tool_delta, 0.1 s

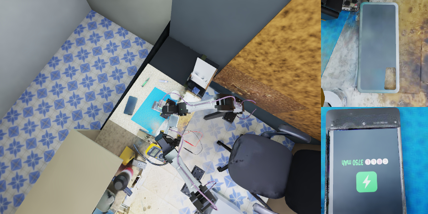R 26 1102 179, -49 84 24, 42 -1 91, 92. L 69 1020 -18, 16 83 54, 96 -1 -27, 93. Camera 1120, 0 99 17, 100 0 0

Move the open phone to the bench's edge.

R501495507501502500501 L500500500500500500500
